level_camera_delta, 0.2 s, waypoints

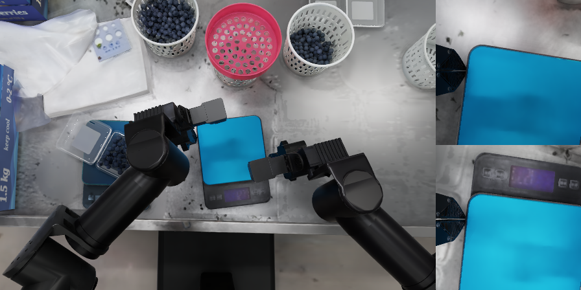R 166 835 45, -17 99 1, -23 -5 97, 0. L -61 840 117, 18 98 0, 25 -5 -97, 0. Camera 878, 2 99 11, 100 -2 0

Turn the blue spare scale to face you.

R493499479501507502500 L514494518500503499500
